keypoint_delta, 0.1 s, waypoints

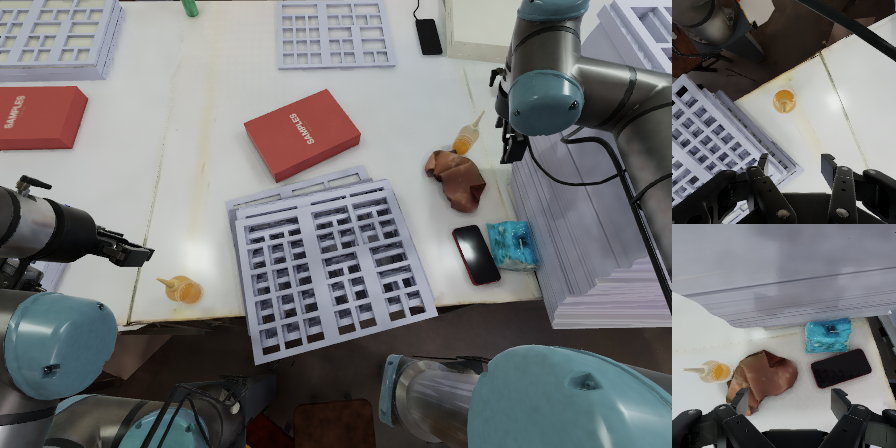R 379 526 405, 31 95 0, -8 2 -100, 88. L -335 517 164, 9 98 18, -91 1 42, 62. Camera 804, 4 93 38, 100 -4 0

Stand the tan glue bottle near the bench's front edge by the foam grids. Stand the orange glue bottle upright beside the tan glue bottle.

R488549518502481531577479539 L500535492506502491490502487
